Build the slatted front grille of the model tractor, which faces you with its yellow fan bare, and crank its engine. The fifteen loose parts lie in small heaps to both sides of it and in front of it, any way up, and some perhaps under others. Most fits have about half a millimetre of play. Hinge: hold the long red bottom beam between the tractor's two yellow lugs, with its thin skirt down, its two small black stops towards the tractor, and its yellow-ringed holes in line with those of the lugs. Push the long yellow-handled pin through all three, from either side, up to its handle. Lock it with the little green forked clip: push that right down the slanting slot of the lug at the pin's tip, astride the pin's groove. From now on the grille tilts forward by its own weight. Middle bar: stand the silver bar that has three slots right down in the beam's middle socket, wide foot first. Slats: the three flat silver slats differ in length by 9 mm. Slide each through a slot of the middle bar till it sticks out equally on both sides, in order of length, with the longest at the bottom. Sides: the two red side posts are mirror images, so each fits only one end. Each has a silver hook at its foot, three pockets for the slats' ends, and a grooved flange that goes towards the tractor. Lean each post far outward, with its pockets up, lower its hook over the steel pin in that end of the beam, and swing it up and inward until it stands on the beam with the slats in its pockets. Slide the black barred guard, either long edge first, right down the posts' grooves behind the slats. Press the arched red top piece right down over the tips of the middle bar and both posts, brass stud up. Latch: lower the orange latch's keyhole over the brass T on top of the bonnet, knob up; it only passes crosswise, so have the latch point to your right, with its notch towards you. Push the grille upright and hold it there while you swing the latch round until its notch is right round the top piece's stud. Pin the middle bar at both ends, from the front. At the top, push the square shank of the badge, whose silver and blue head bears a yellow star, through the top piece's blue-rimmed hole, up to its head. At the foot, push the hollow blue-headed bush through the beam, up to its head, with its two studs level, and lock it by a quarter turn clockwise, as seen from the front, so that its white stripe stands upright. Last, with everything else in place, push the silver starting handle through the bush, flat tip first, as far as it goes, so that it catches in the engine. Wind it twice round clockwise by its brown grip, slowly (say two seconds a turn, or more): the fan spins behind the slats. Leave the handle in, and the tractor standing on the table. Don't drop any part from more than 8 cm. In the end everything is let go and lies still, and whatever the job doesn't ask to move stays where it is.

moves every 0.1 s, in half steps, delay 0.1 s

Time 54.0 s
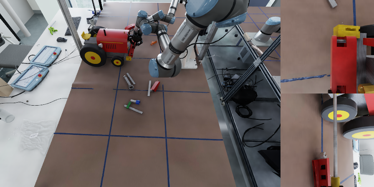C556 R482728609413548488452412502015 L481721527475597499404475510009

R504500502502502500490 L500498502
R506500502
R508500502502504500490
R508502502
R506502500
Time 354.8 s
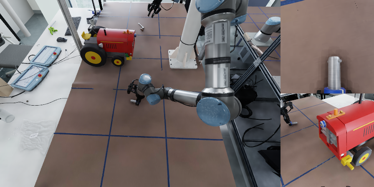C556 R519680585455567441421501561038 L490752395484599504531501595044

hold
hold
hold
L500500500498500500460
L500500500498500500460
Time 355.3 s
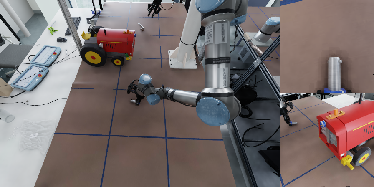C556 R519680585455567441421501561038 L490753395484599504531502595044

L500500500498500500460
hold
L500498502500500500465
L500498502500500500467
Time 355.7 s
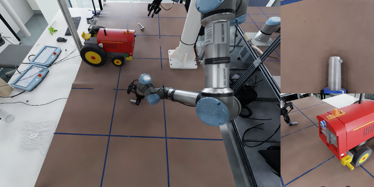C556 R519680585455567441421501561038 L490753395484599503531502595033

L500498500502500500467
L500500500500500500467
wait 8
R497498474508490502494 L500466500
R493496446514480503494 L500432500
R487492405526466505494 L510392534506512506490
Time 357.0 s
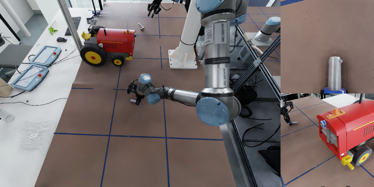C556 R519680584456568441420500560038 L490751395484599503531503595033

R484488369534454506490 L519364563511524513490
R480486345540444506500 L532364613521542523490
R480484331542438504500 L541372650528556531490
R479482323540434504500 L551382680536564538490
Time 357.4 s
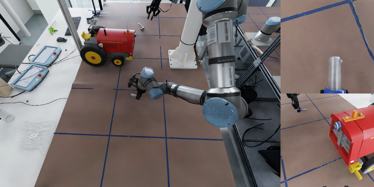C556 R517679568466575444410490542029 L492736404478597510541500591033

R477482321538432502500 L556390698540568542490
R477480319534432500500 L558394705544566544490
R477480317532432498500 L560396709546564544490
R477480317528432497500 L562396711550558544490
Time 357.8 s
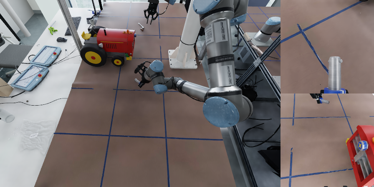C556 R514678546480584449402485513028 L498723428468589533566495575033

R477480317524432495500 L562396711552554543490
R477480317520432493500 L563394713554550543490
R477480315518432493500 L563394713556546543490
R477478315514432491500 L562392711560540541490
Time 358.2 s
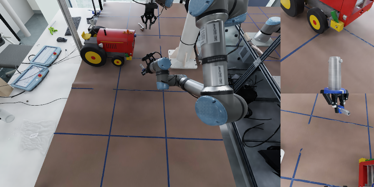C556 R512676524496589454402487483028 L505711453464572559582495557033

R477478315509434490500 L564394709562536539490
R480480339506442490500 L555408680554528531490
R483482365504452490500 L547422652547522526490
R489486406502468494500 L533446605533514516490
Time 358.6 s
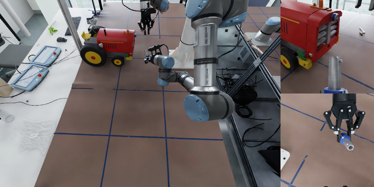C556 R509674504511591459410492458028 L512700477464550579590496543033

R493490442502480496500 L521466565521508511490
R496494468500490498500 L512480535510504506490
R497496484 L507490518506502504490
R498498492 L504494508
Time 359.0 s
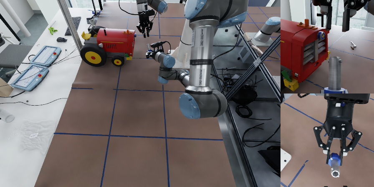C556 R508673497516590461413494450028 L515696484465542584591497540033

R498498496 L502498504
hold
hold
hold
